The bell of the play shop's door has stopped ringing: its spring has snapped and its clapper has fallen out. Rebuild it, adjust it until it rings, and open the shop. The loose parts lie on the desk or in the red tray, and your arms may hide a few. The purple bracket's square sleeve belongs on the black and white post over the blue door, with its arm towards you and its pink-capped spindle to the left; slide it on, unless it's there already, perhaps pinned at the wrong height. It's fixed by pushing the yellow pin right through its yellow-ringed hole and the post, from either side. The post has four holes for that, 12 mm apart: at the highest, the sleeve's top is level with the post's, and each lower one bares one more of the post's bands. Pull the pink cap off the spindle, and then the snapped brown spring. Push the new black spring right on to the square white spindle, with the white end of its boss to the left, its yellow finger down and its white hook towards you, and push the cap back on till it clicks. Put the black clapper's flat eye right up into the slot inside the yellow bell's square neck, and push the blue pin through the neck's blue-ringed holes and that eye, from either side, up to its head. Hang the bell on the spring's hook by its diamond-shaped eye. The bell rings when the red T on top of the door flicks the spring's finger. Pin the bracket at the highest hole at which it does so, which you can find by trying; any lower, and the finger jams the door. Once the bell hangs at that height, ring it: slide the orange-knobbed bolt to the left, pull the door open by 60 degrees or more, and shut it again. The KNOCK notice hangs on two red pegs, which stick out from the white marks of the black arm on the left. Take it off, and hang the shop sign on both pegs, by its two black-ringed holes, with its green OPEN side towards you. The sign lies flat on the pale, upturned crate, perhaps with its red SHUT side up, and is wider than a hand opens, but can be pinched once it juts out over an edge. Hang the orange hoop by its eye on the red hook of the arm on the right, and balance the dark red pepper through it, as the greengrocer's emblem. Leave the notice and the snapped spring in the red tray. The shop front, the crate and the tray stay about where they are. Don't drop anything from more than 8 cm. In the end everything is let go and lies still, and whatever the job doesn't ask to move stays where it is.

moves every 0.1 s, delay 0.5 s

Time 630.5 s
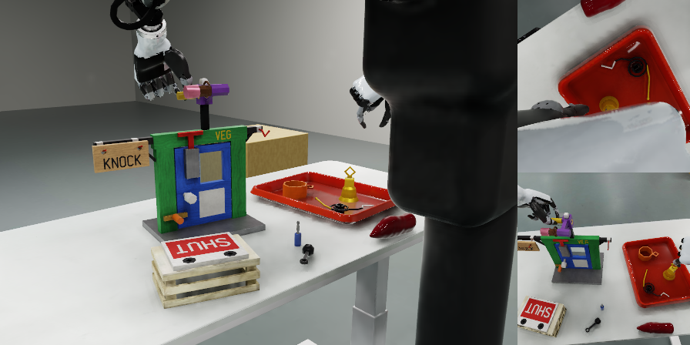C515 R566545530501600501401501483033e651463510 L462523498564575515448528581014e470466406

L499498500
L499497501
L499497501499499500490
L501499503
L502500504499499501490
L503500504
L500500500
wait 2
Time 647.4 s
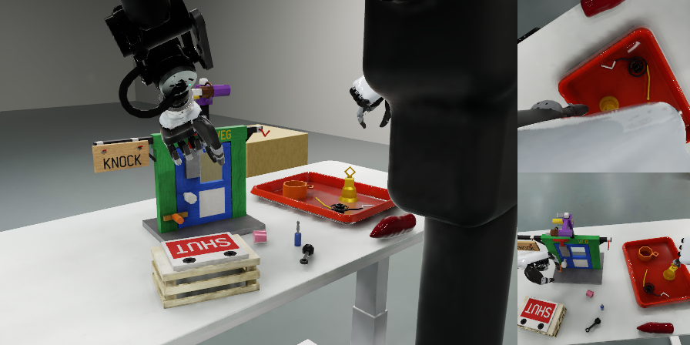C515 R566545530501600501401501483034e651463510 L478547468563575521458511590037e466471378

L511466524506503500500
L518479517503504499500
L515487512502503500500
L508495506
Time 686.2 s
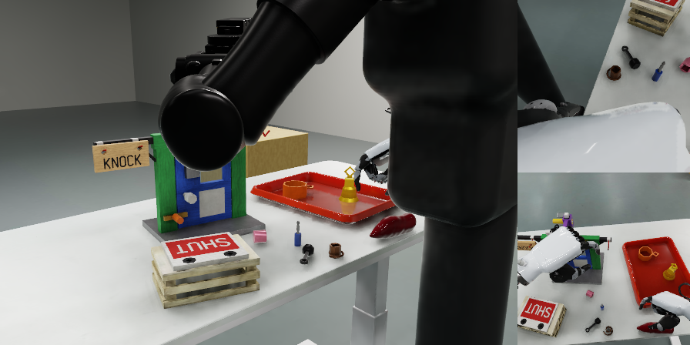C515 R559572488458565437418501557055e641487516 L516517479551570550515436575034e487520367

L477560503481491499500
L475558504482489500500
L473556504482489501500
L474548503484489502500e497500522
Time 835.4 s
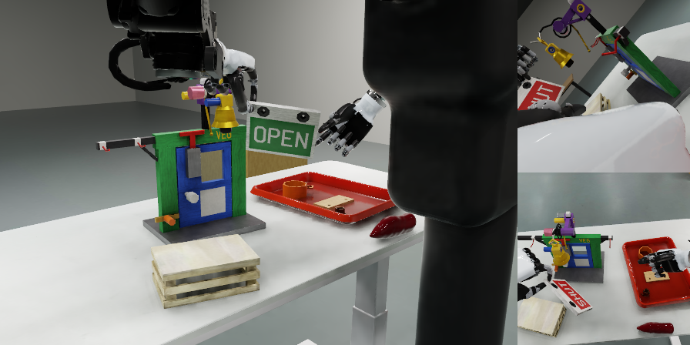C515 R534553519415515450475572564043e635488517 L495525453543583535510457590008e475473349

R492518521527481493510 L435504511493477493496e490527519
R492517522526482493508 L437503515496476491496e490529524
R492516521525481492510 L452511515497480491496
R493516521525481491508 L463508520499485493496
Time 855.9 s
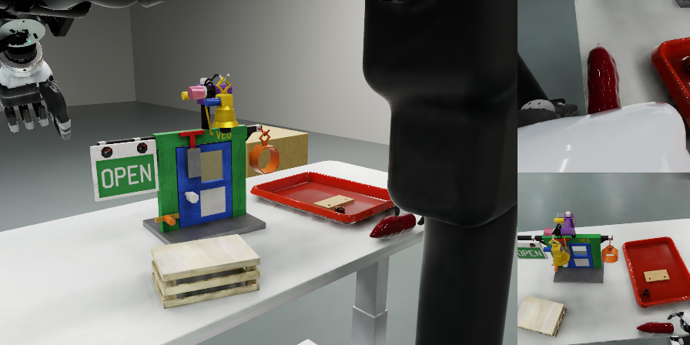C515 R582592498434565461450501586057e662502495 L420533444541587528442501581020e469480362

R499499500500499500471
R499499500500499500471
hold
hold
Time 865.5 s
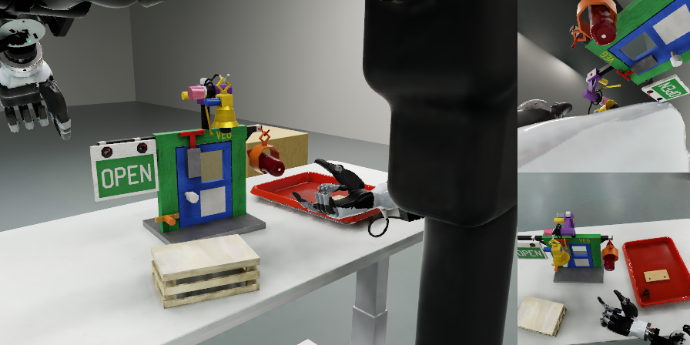C515 R524564479420455538441570459072e635532483 L420533444541587528442501581021e469480362

hold
hold
hold
hold
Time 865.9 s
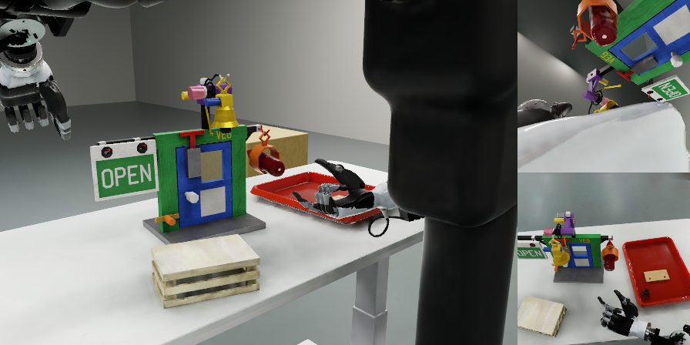C515 R524564480420455539441570460072e635532483 L420533444541587528442501581021e469480362

hold
hold
hold
hold
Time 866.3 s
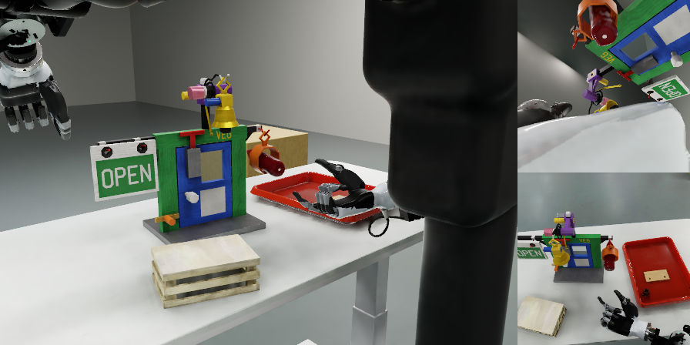C515 R525564480420455539441570460072e635532483 L420533444541587528442501581021e469480362

hold
hold
hold
hold
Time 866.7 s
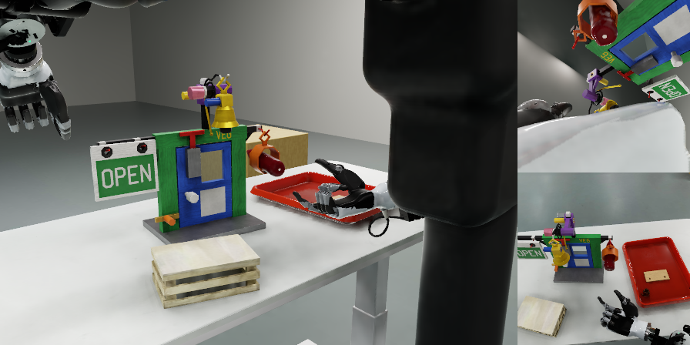C515 R525564480420455539441570460072e635532483 L420533444541587528442501581021e469480362

done
